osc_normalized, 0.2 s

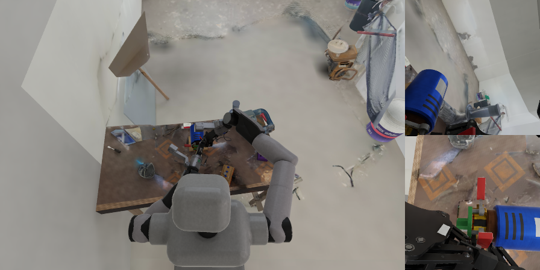R 498 26 178, -8 57 -82, 99 11 -2, 15. L 499 19 244, 95 -26 -19, 9 -36 93, 0. Camera -120 -3 1292, 52 3 -85, 1 -100 -3

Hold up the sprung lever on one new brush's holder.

[0.000, 0.000, 0.000, 0.000, 0.000, 0.000, 0.70, 0.000, 0.000, 0.000, 0.000, 0.000, 0.000, 1.00]
